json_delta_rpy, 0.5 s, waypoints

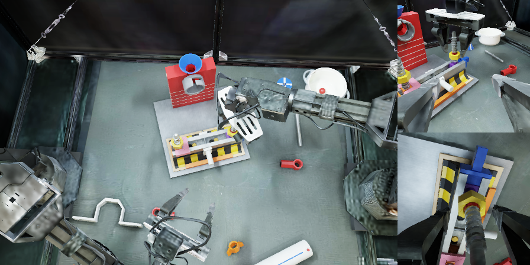R 151 -52 107, 0 1 -100, -85 -53 0, 47. L -55 31 185, 89 -46 -8, -46 -89 4, 58. Camera -180 24 943, 36 2 -93, 5 -100 0

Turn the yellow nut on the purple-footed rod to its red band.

{"right": {"position": {"x": 0.0, "y": 0.0, "z": -6.0}, "rotation": {"roll": 0.1, "pitch": -0.2, "yaw": 0.8}, "grip": 0.81}, "left": {"rotation": {"roll": 0.0, "pitch": 0.0, "yaw": -0.1}, "grip": 0.98}}
